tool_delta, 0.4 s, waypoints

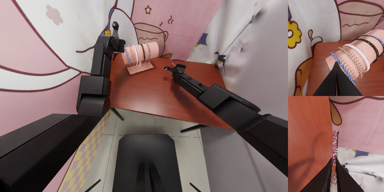R 282 449 531, 33 31 89, 14 -95 28, 9. L -149 310 565, 20 57 80, 97 1 -25, 0. Base. Camera 523, 0 87 50, 100 0 0

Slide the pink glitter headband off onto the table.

R494480508500499498491 L476499507499495499500 B500500500
